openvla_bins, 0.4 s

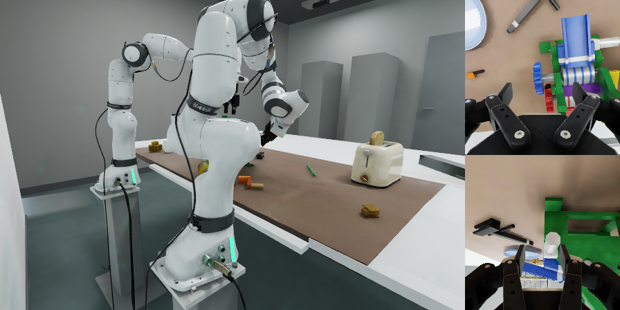R 135 -52 1202, -43 55 72, -79 15 -59, 48. L -16 -227 1310, -7 97 22, 50 23 -84, 83. Camera 327, 0 -98 -22

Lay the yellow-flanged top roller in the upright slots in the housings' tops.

136 117 100 115 115 106 139 109 121 97 128 150 132 243
